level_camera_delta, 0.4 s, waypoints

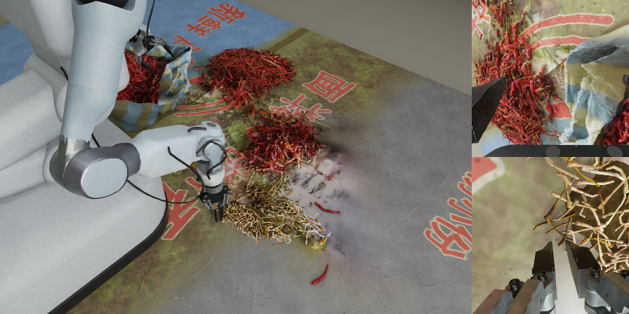R -54 978 679, 9 98 -18, 91 0 42, 14. L -277 788 1256, 58 81 -1, -81 58 -13, 101. Camera 990, 0 72 70, 100 0 0

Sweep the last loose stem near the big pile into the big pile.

R489501515500498501501 L500500500500500500501
